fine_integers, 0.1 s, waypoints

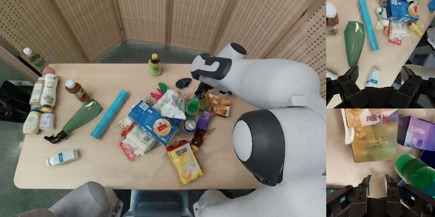R 519 -184 78, -13 30 -95, -94 26 21, 26. L 334 490 311, -10 -57 -81, -62 -60 50, 79. Camera 125 -17 907, 36 1 -93, 2 -100 0
51940,-18418,7821,-17998,24370,4906,2614,33405,48966,31134,23729,-8693,1477,7872

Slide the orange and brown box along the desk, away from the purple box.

52026,-18316,5671,-17884,24457,4980,2632,33428,48974,31109,23740,-8641,1457,7929
